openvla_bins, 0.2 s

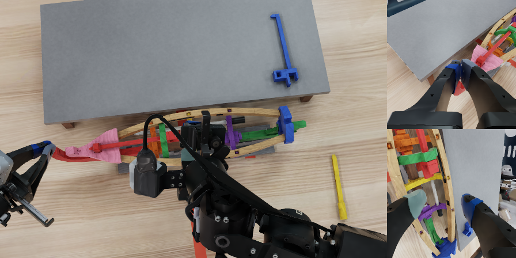R -6 15 689, -21 -46 86, 5 -89 -46, 43. L -214 26 670, 58 -63 52, 79 59 -16, 0. Camera 824, 0 -26 -97

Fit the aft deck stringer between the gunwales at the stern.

137 121 131 121 126 146 140 151 127 122 125 125 121 0
